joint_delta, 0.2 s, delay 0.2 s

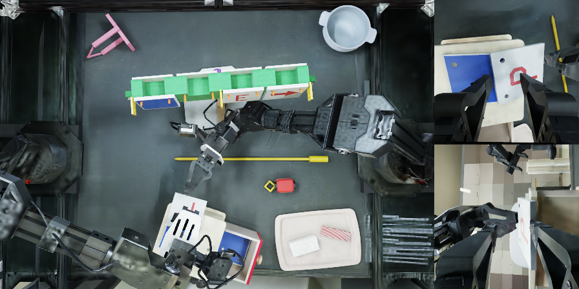R joints -14 42 11 116 83 -56, -76 72 128, -77 61 15, -14 6 -99, 33. L joints -26 18 -4 9 79 -8, -154 84 138, 16 -2 -99, 92 -37 16, 35. Camera 4 -9 862, 4 1 -100, 0 -100 -1

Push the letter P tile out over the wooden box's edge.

R518521496508488503501 L499493500500500496499
